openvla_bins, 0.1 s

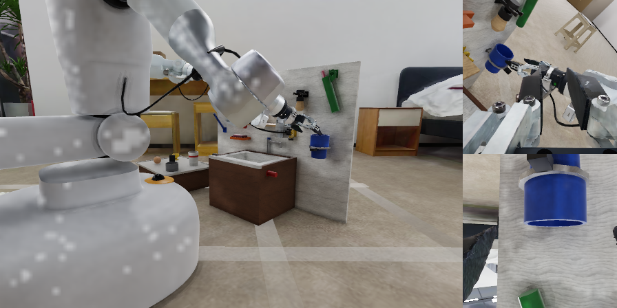R 290 -77 916, 76 41 50, -49 -16 86, 90. L 5 -313 1045, 85 27 -45, -28 -49 -83, 20. Camera 448, 0 -98 -18

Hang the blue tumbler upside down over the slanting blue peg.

133 131 132 128 128 128 243 128 128 128 128 128 128 54
